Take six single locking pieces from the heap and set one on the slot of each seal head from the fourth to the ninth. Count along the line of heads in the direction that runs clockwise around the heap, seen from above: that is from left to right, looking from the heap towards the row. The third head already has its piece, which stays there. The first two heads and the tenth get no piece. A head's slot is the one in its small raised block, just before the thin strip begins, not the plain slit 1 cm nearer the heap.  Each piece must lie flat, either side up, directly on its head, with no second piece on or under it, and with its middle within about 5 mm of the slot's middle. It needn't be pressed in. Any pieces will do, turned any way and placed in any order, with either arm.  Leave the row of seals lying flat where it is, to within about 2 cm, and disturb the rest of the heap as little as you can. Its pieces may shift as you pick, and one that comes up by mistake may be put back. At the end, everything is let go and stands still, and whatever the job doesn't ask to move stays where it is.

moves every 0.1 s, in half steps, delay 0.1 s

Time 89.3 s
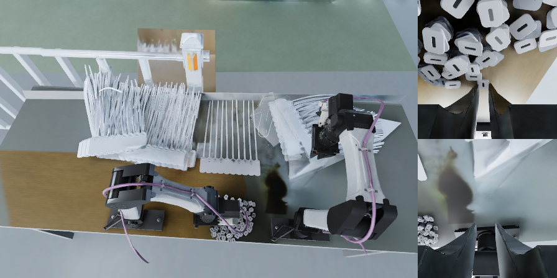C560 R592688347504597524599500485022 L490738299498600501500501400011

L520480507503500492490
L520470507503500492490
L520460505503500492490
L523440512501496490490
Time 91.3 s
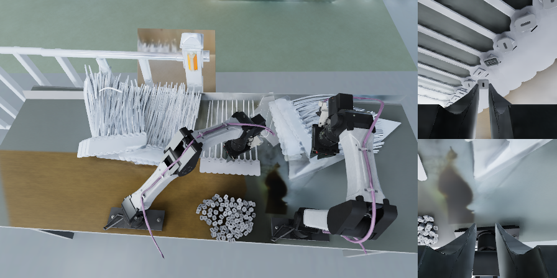C560 R592688347504597524599500485022 L521735362497600501548502412011

L505486514502496494490
L503482514502496494490
L503482514502496494490
L503482512502496494490
L503482512502496494490
L505482512502496494490
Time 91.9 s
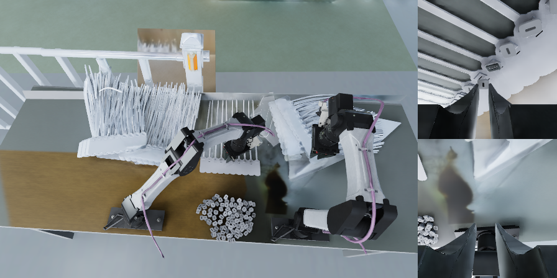C560 R592688347504597524599500485022 L521735363497600501549502413011

L505484508502498494490
L506486504
L502490500
L502490500
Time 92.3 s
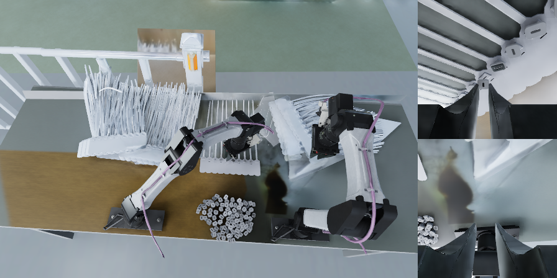C560 R592688347504597524599500485022 L521734364498600502550503413011

L502490500
L502490500
L502490500
L502490500
L502492500
L502492500
L502494500
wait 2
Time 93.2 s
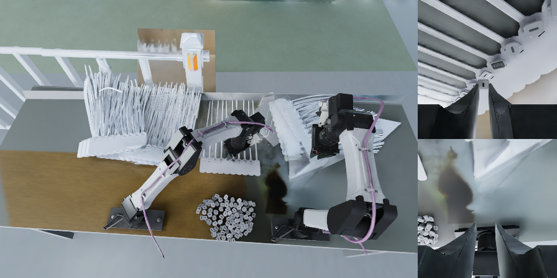C560 R592688347504597524599500485022 L521733364499600503550503413011

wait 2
L498506496498500502490
L496512494496500504490
L494518494494500506490
L493524491494500506490
L494526494494500506490
L493530491493500508490
L491530489493500508490
L491528491493500508490
L491528489491500507490
L491528489493500508490
L493528491493500508490
L493528491493500508490
L493528491494500506490
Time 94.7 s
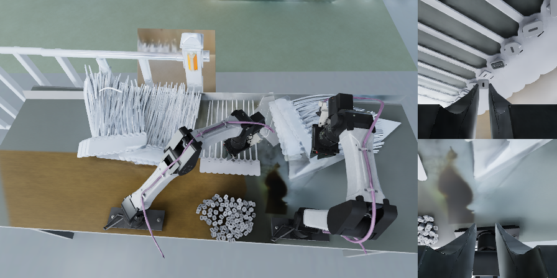C560 R592688347504597524599500485022 L521734364499600502550502413011

L496520494496500504490
L496510496
L496506498
L496506498
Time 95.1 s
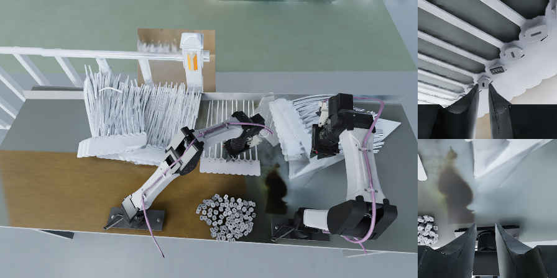C560 R592688347504597524599500485022 L521736364497600500550502413011

L498506498
L498504498
L496502498
L496502498
hold
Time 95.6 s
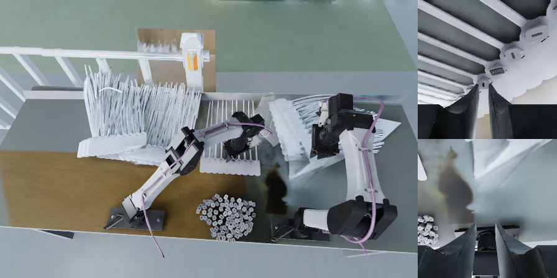C560 R592688347504597524599500485022 L520736363497600500550502413011

hold
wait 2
L500500500500500500514
L500500500500500500512
L500498500500500500510
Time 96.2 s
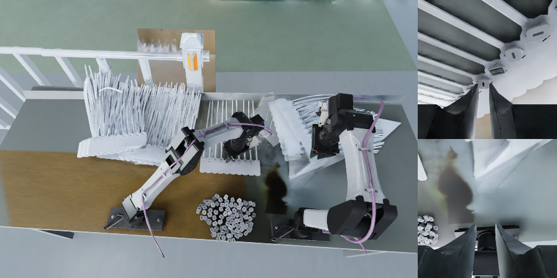C560 R592688347504597524599500485022 L520737363496600500550501413022

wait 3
L508484507502500496500
L513470511505500492500
L515460511507500492500
L517450513507500490500
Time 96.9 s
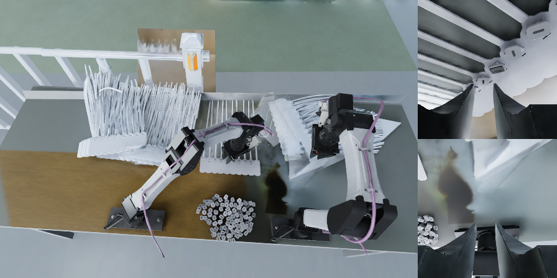C560 R592688347504597524599500485022 L520735363496600499550501413022

L517446511507492488500
L517442511509486487500
L515428509515460481500
L514410507522438473500
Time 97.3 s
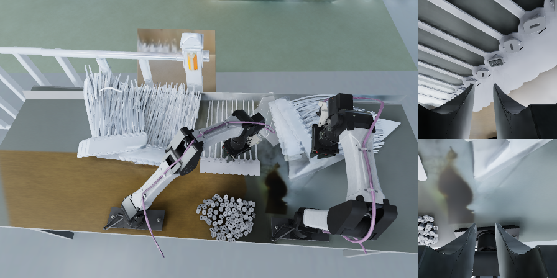C560 R592688347504597524599500485022 L521732362498600500558502419022

L510392501528422472500
L506388496532412472500
L504408494529418480500
L501428490527426488500
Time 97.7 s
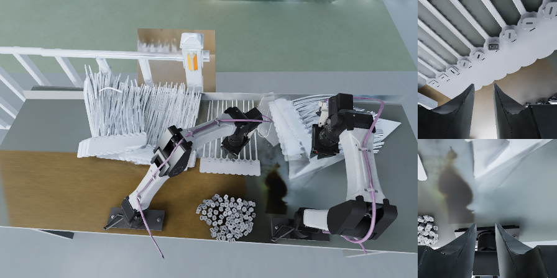C560 R592688347504597524599500485022 L521721362506599512583502444022

L505448490521450491500
L509454493516470493500
L506458500514484493500
L506458504514492493500
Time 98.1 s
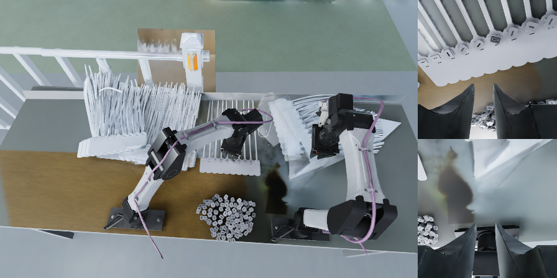C560 R592688347504597524599500485022 L521719360503598517592504462022

L504458504513496493500
L504458502513500493500
L504458502513500493500
L504458502513500493500
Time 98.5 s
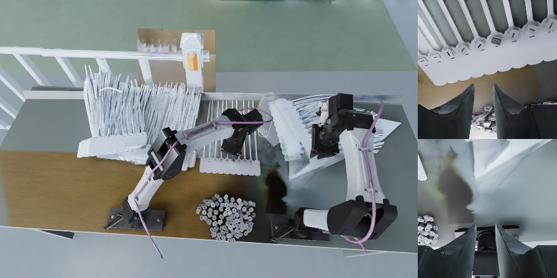C560 R592688347504597524599500485022 L521717360503598520593504464022

L506466502511500493500
L504482502506500496500
hold
L498506500
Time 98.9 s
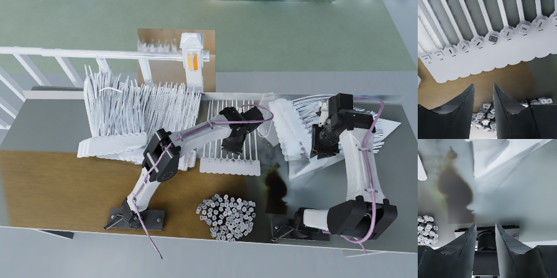C560 R592688347504597524599500485022 L522713360506597524593503464022

L500506500
L500506500
L500504500
L500504500
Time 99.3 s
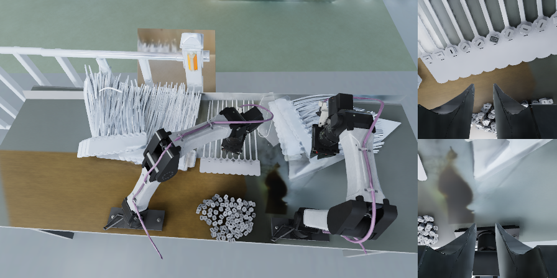C560 R592688347504597524599500485022 L522713360506597524593503464022

L500504500
L500504500
L500504500
L500504500
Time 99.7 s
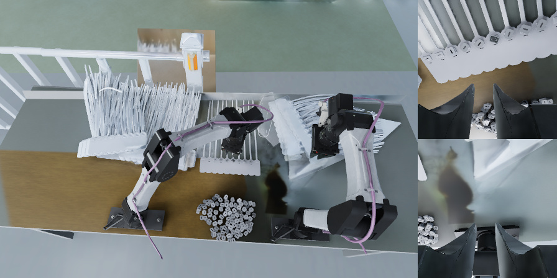C560 R592688347504597524599500485022 L522713360506597524593503464022

L500504500
L500504500
L500504500
L500504500
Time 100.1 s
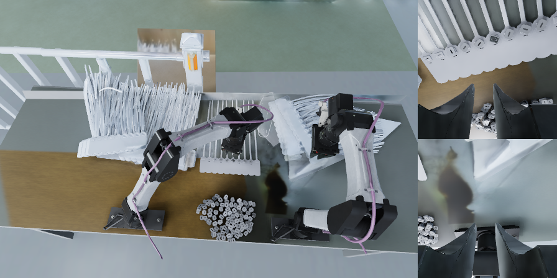C560 R592688347504597524599500485022 L522713360506597524593503464022

L500504500
done
